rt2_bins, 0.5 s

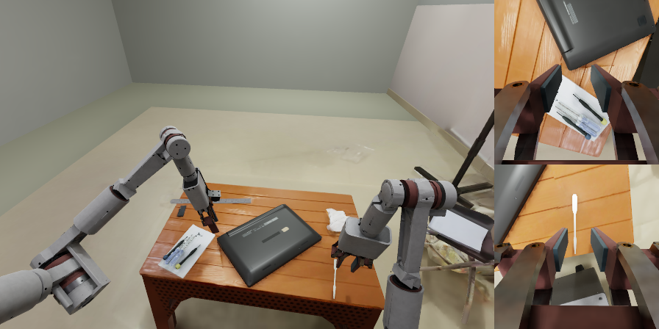R 480 -261 97, 23 -7 -97, -32 -95 -1, 29. L 610 101 102, 4 -25 -97, -99 -17 0, 36. Base. Camera 109 -1 655, 83 0 -55, 1 -100 1

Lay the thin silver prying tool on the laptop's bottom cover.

0 133 127 116 130 137 127 160 128 128 128 128 128 128 137 129 128 128
